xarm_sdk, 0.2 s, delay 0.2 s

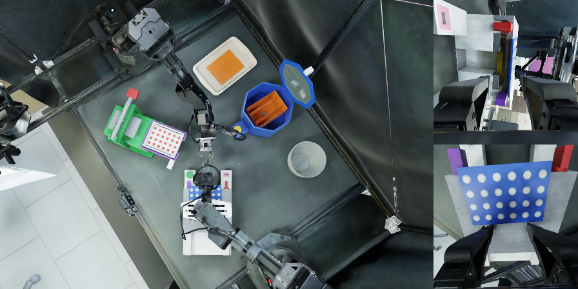R -99 -184 128, -1 1 -100, 82 -57 -1, 50. L -27 -70 115, -47 -87 -17, -4 -16 99, 36. Camera -63 -163 1283, 10 12 -99, 83 -56 1
right.set_servo_cartesian([-98.6, -184.0, 127.5, -179.3, -0.2, 55.5])
right.set_gripper_position(653)
left.set_servo_cartesian([-27.4, -70.2, 115.2, 99.5, 2.2, -27.8])
left.set_gripper_position(468)

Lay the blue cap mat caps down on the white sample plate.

right.set_servo_cartesian([-90.5, -172.7, 125.6, -179.7, -0.4, 55.0])
right.set_gripper_position(662)
left.set_servo_cartesian([-34.3, -77.9, 122.2, 98.3, -0.1, -28.8])
left.set_gripper_position(474)
